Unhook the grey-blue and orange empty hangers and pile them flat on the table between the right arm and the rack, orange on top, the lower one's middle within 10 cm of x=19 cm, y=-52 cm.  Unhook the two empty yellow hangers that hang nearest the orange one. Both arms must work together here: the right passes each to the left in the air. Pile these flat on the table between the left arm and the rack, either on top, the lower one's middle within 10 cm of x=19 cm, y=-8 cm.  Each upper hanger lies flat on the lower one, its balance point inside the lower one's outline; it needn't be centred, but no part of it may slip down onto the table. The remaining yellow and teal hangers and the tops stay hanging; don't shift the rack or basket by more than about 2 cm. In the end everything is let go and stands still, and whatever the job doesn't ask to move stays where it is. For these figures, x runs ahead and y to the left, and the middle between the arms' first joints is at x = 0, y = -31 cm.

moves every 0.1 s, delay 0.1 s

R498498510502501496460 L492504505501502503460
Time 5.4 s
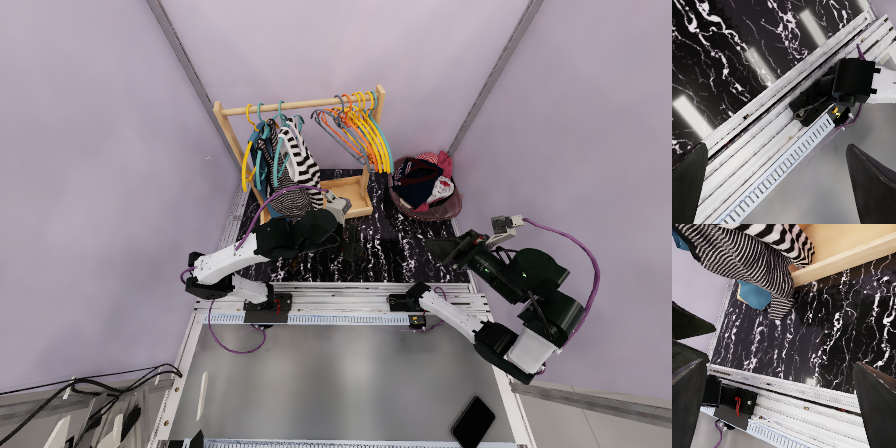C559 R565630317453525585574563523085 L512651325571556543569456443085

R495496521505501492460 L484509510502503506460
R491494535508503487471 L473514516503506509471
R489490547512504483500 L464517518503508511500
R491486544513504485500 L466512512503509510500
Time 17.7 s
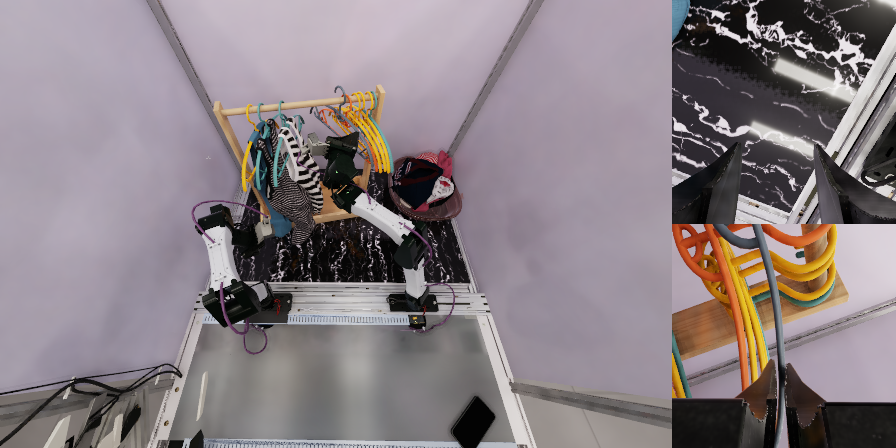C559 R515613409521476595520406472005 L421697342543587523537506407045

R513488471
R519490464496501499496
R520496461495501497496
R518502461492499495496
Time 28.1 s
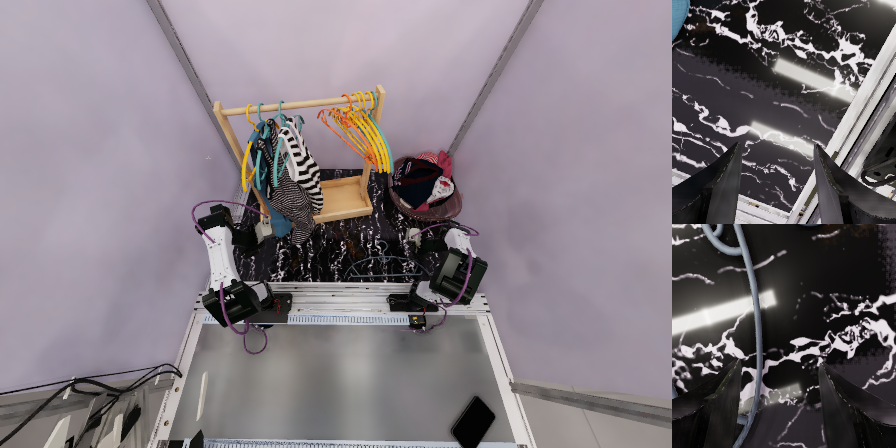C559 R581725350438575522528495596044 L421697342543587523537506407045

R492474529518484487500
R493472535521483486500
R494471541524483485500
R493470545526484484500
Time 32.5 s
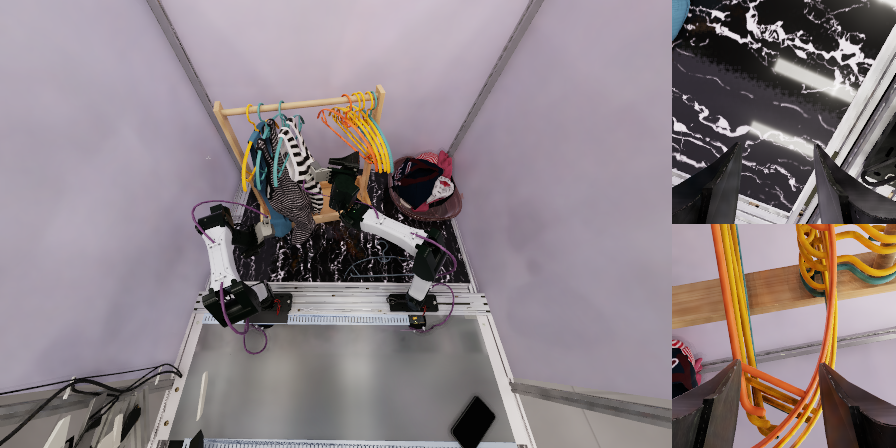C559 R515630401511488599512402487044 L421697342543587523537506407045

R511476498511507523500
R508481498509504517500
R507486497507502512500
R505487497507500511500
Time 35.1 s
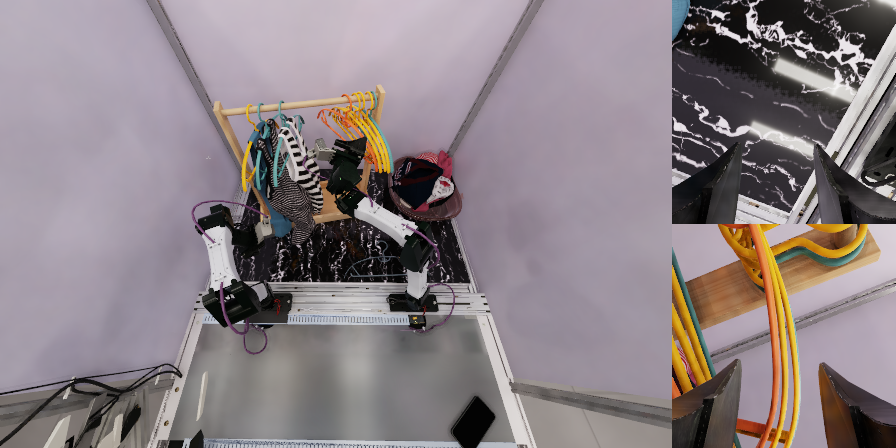C559 R520620408528478594524407471044 L421697342543587523537506407045

R498499513498498493500
R497499510498498494500
R497499508498498494500
R496499505499497495500
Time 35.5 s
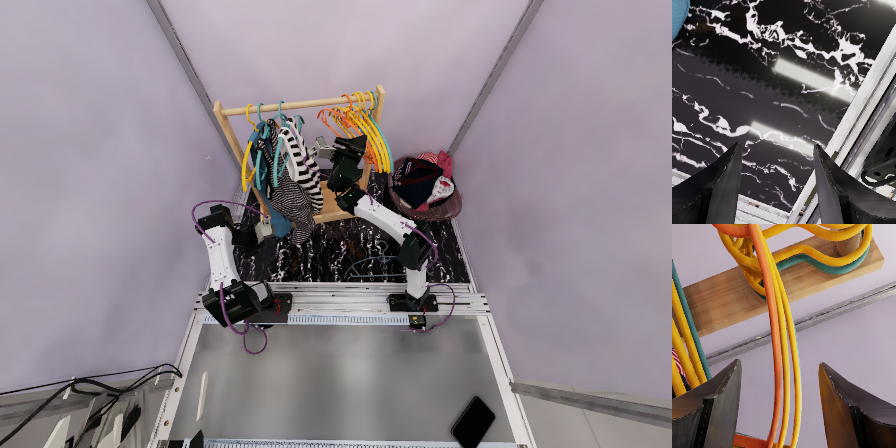C559 R521620410528478594523407472044 L421697342543587523537506407045

R496500505499497495500
R496501505499498495500
R497501504498498495500
R497501504498498496500
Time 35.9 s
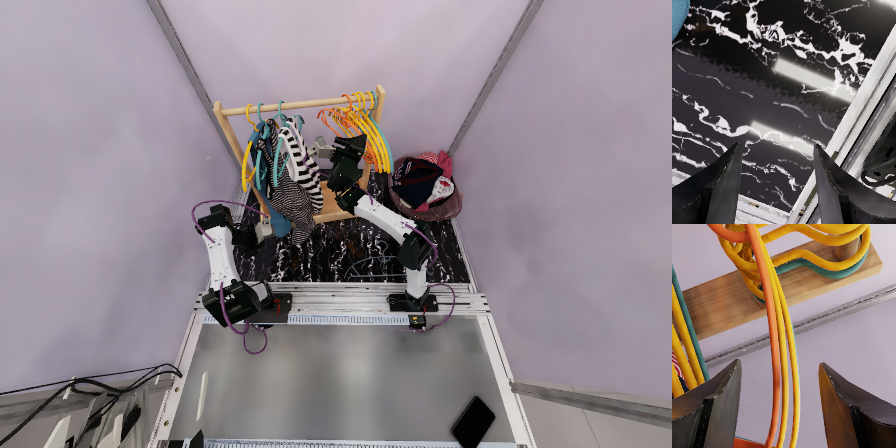C559 R520619411527478594522407472044 L421697342543587523537506407045

R498501503499499497500
hold
hold
hold
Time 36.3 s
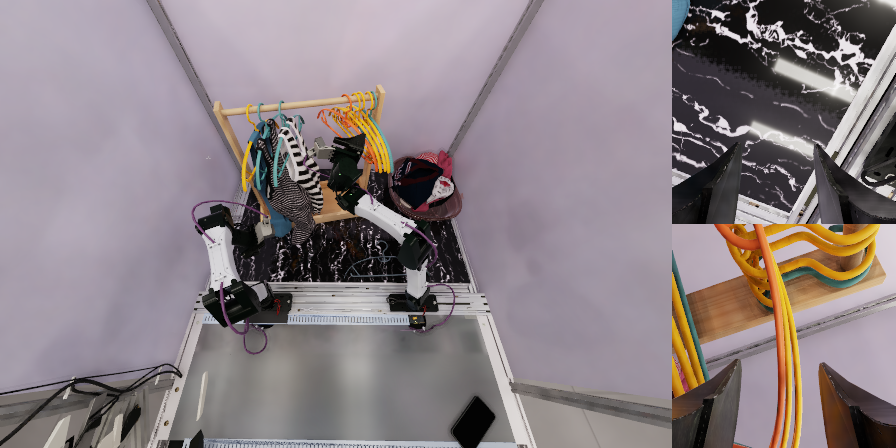C559 R520620412525478595520406473044 L421697342543587523537506407045

hold
R501500499500500500460
R501500499500500500460
R501500499500500500470
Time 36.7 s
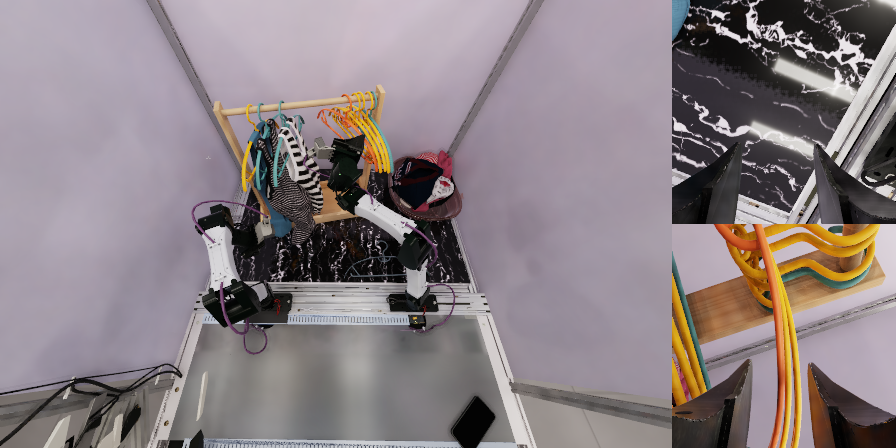C559 R520620412524478595519406473018 L421697342543587523537506407045

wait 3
R501497499
R500493500
R501490500
R501486499
R500488499
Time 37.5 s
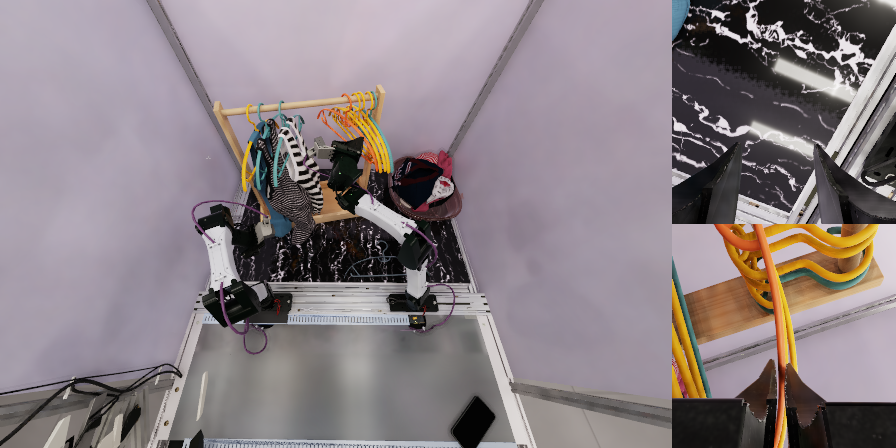C559 R520619412524479595519405474005 L421697342543587523537506407045

R500491500
R499496501
R499497501
R499497501
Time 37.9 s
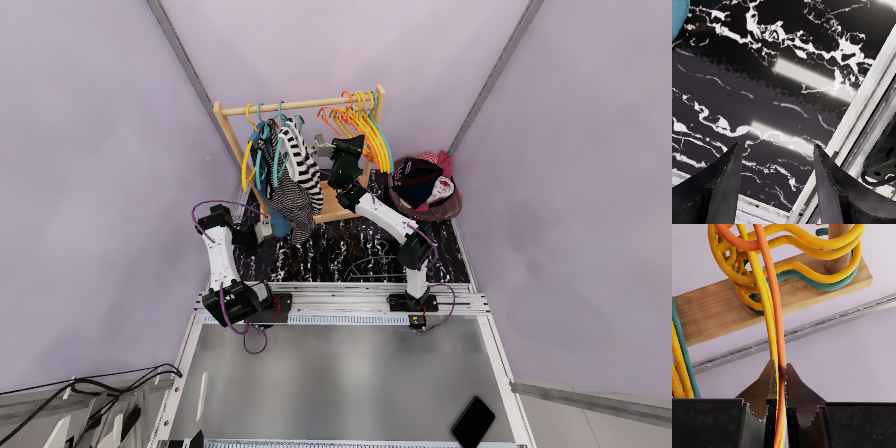C559 R520617411524478595519405473005 L421697342543587523537506407045

R499497501
R499497500
R500499500
hold
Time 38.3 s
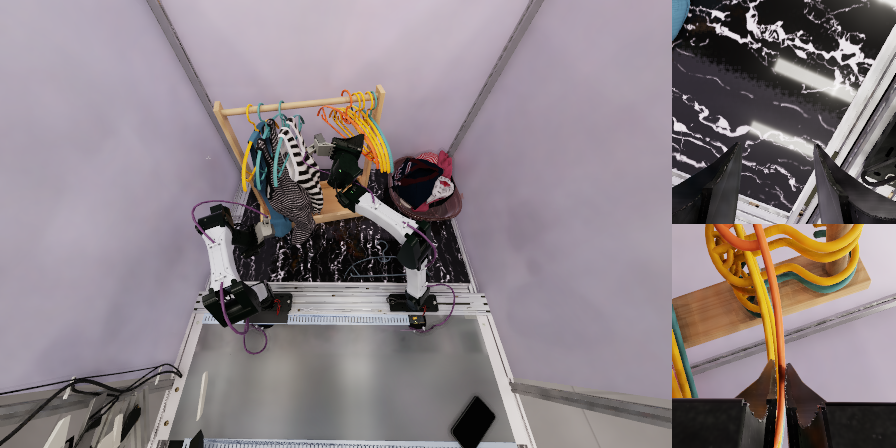C559 R520616411524478595519406473005 L421697342543587523537506407045

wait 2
R499496499
R498492497
R500486493
R502484488
R505485483
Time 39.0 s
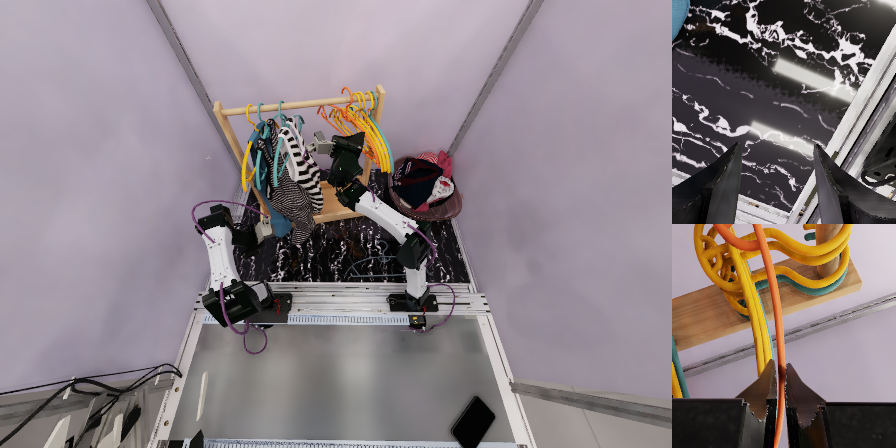C559 R520614411525478594519406473005 L421697342543587523537506407045

R508484478
R512483470499501500496
R516482462499501501496
R522486455497501500496
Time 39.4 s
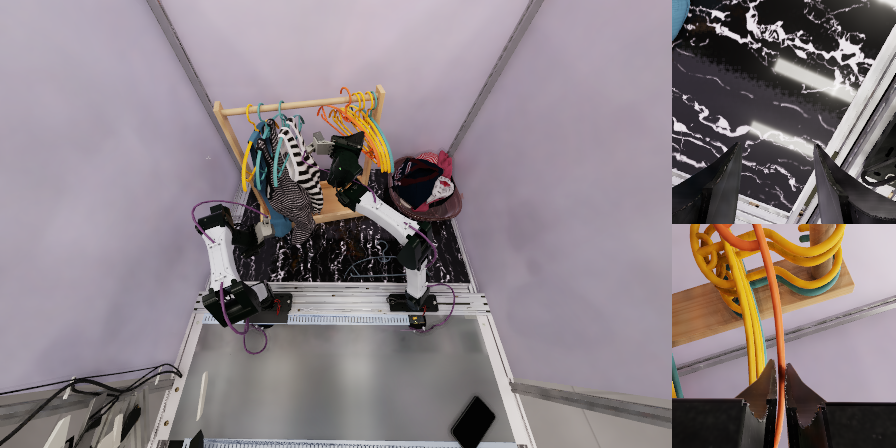C559 R520612409523479595517405475005 L421697342543587523537506407045

R524492452494501499496
R520508455490501495496
R514522459486501492496
R510537465484500489496
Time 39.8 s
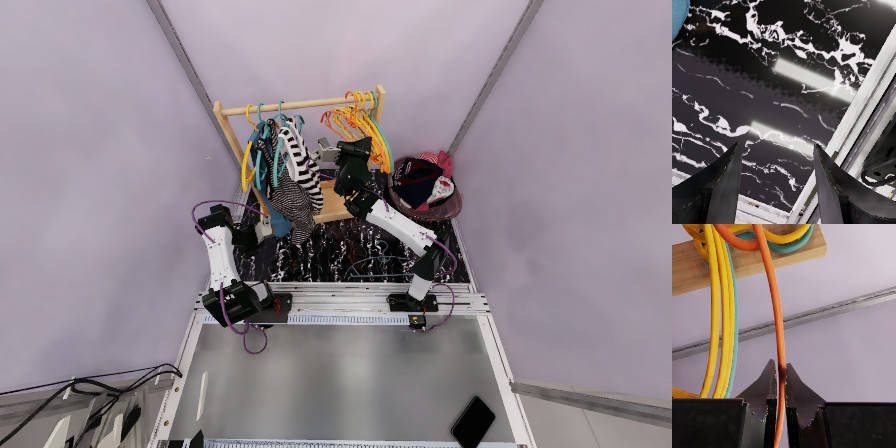C559 R524609398522482596515404478005 L421697342543587523537506407045

R508547469482500488496
R508540477485501491496
R511538477486501492496
R513539476487500492496
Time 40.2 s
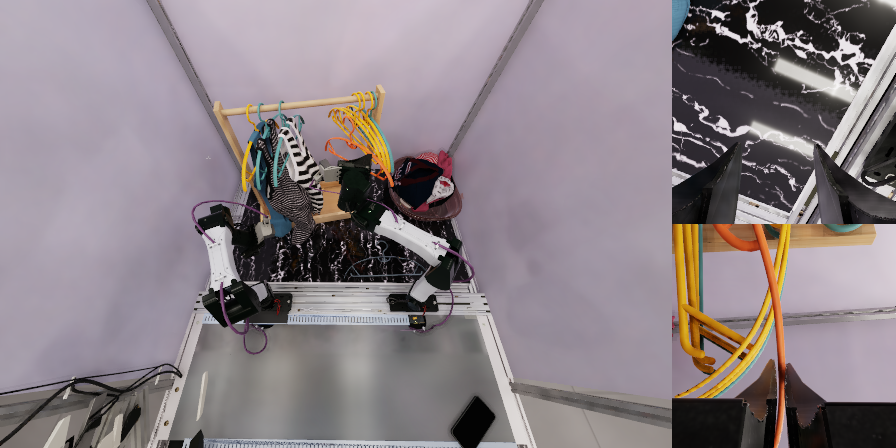C559 R525620390518494598502400494005 L421697342543587523537506407045

R514538475488500492496
R515540474488499493496
R515541475488498494496
R515541477488497494496
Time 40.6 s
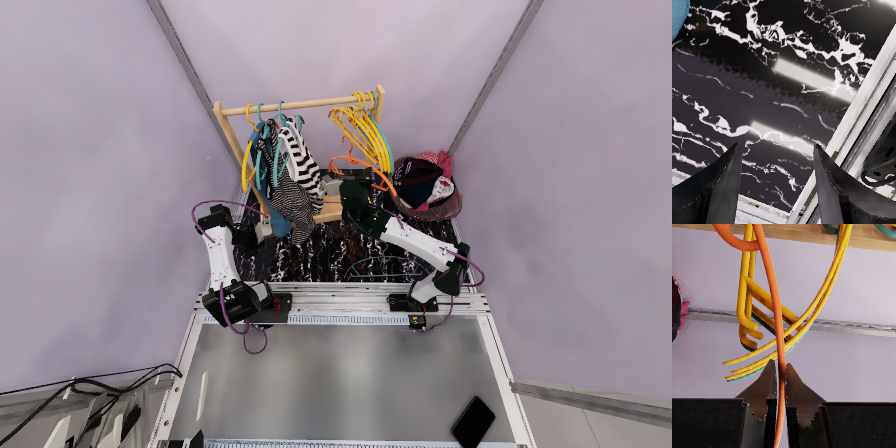C559 R526630386515505599493400506005 L421697342543587523537506407045

R516544479486495495496
R517545481485494497496
R517546482485493498496
R521548484482493502496
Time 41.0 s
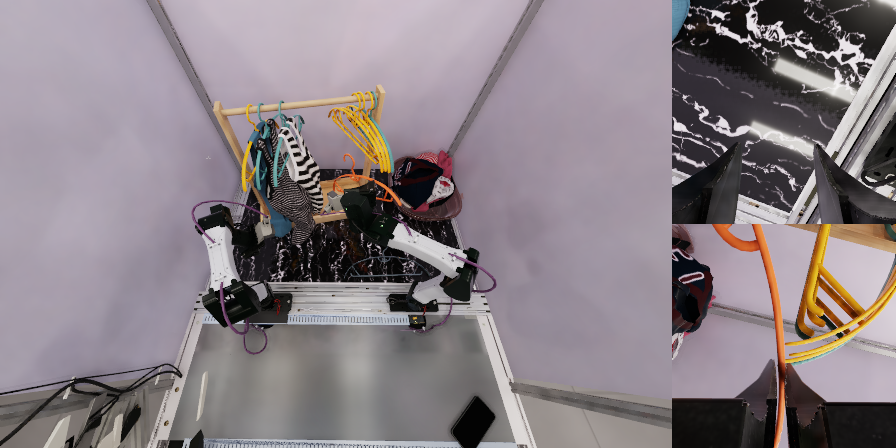C559 R530643380510519598485403520005 L421697342543587523537506407045

R524549487481493506496
R521539490484495508496
R525538492483497510496
R523537492482496512496
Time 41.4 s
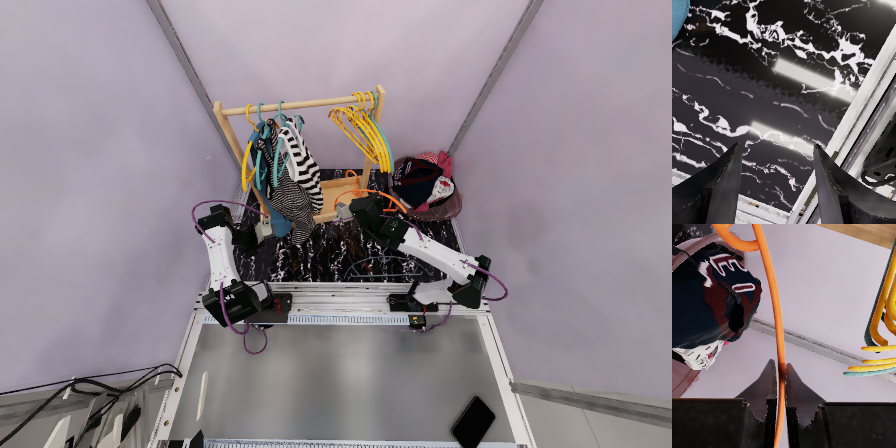C559 R535655378501536593486408535005 L421697342543587523537506407045

R525541492479496514496
R527543490478496514496
R525544489477497514496
R522547487476497513496
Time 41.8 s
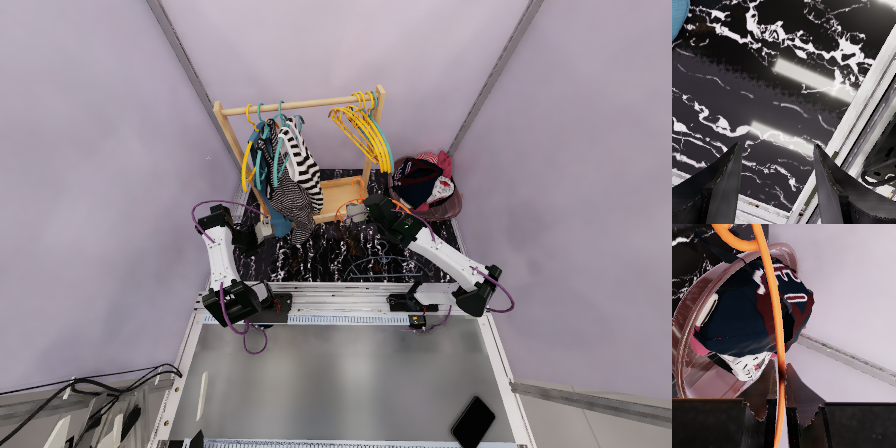C559 R543664377494552585496415552005 L421697342543587523537506407045

R520547486476497513496
R519546485476496513496
R517541484478496515496
R515537483479496516496
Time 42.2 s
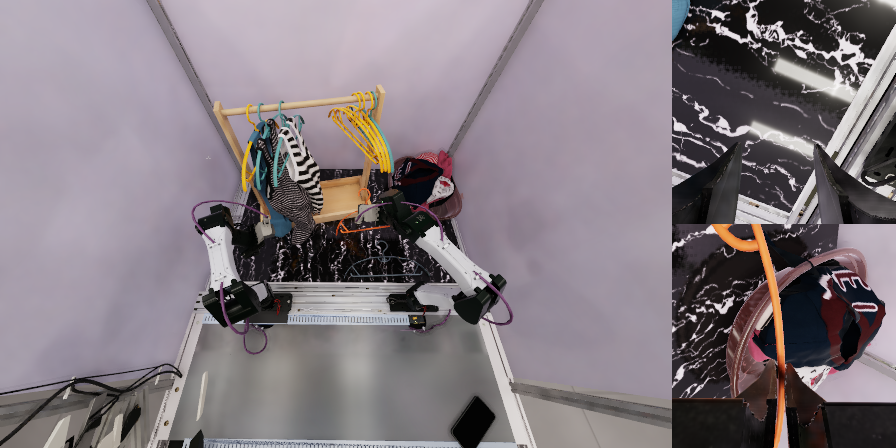C559 R551675376486569571505428570005 L421697342543587523537506407045

R514535482480496516496
R513536481480496516496
R513538480480495516496
R513539478480494515496
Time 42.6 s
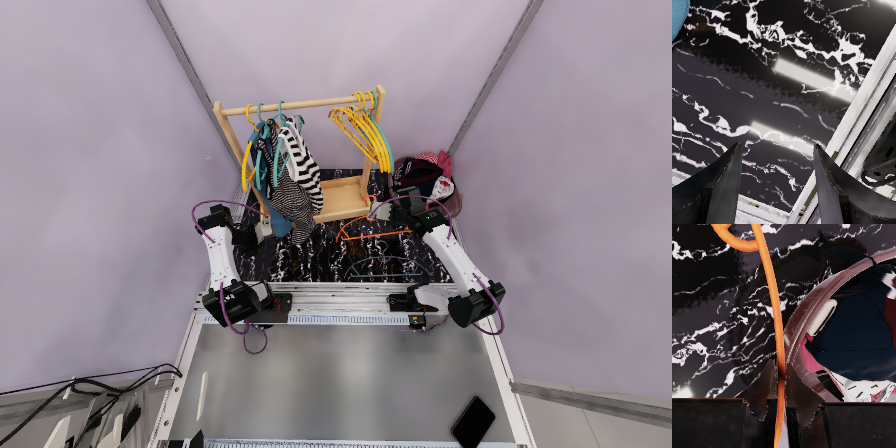C559 R559684374476578558517444581005 L421697342543587523537506407045

R513542477480494515496
R513544476480493515496
R513548475480493515496
R512550473480493514496
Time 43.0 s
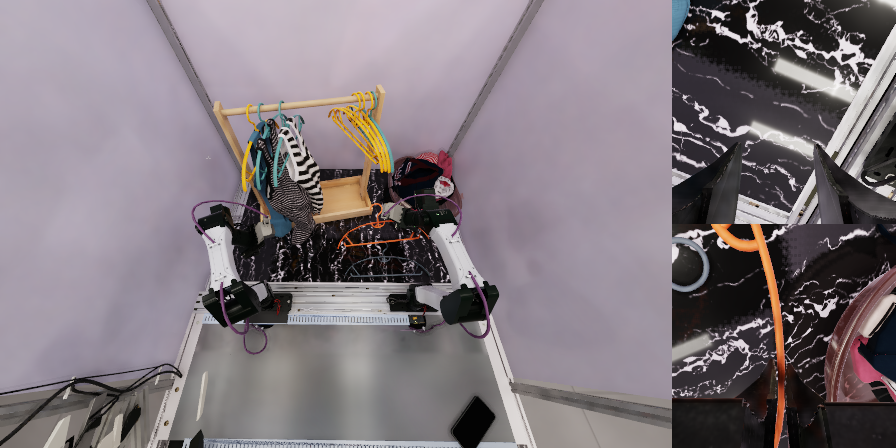C559 R567693370465582545525461589005 L421697342543587523537506407045

R505539475485493512496
R504537474486494512496
R505537472487494513496
R506535473487496512496
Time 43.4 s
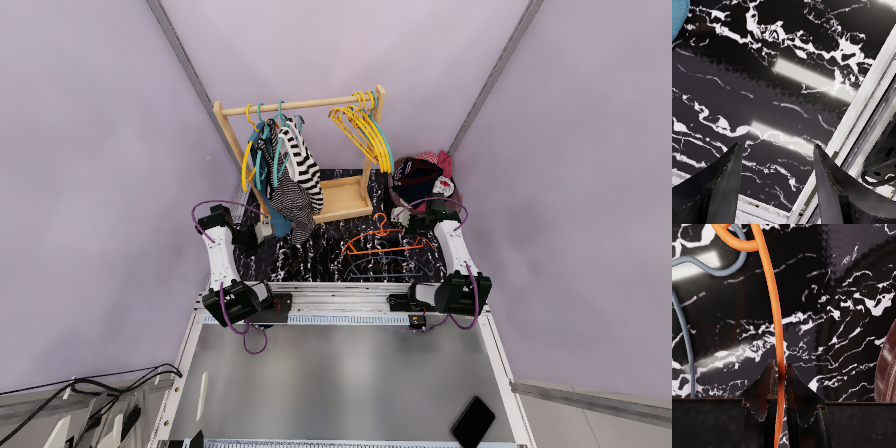C559 R573703366456583534527476593005 L421697342543587523537506407045

R505536471487496512496
R499530472489496512496
R498527471490496513496
R497524473490497512496
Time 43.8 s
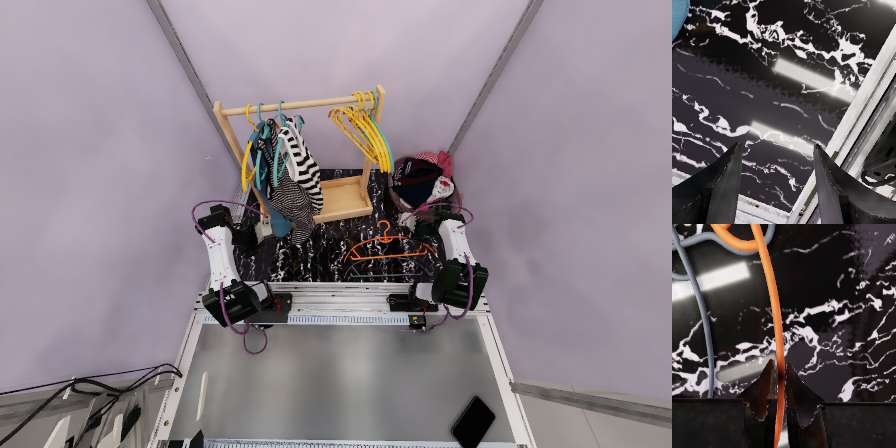C559 R578712361449582527529487595005 L421697342543587523537506407045

R494519476492497510496
R491516478493497510496
R490514477493498510496
R490513477493499510496
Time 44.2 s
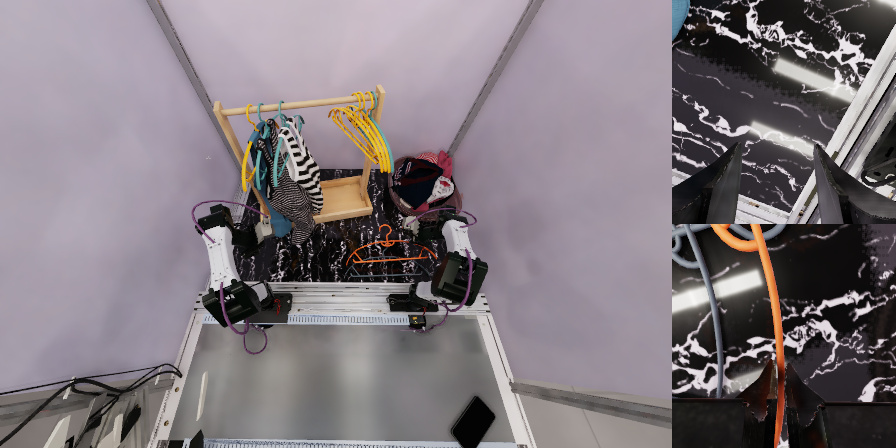C559 R580716359446580524529491595005 L421697342543587523537506407045

R490513477492499510496
R489513477492499510496
R489513478492499510496
R489512478493499509496
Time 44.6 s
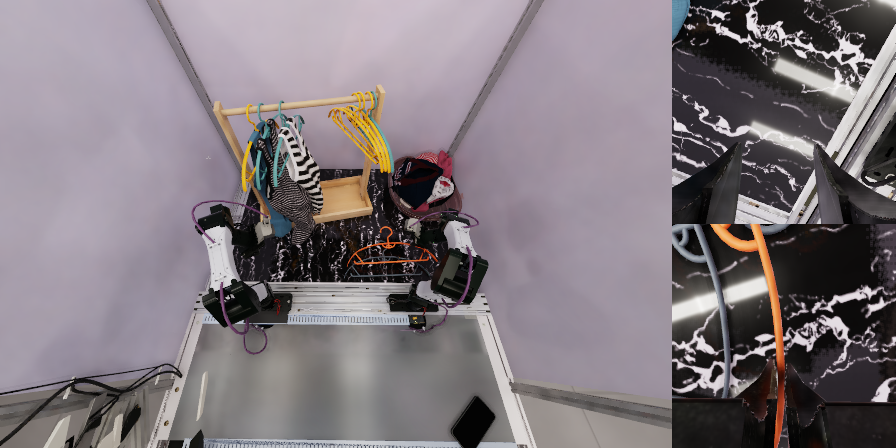C559 R582718357443579523530494595005 L421697342543587523537506407045

R487509480493499509496
R487506482494499508496
R486505483494499508496
R486505483494499507496
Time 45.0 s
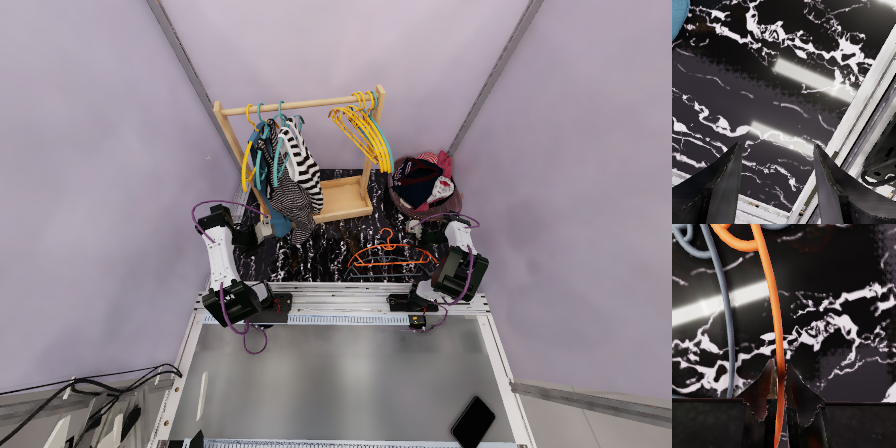C559 R582720356441578522529495595005 L421697342543587523537506407045

R486505483494500507496
R486505483493500507496
R488504485494500506496
R492501490496500504496
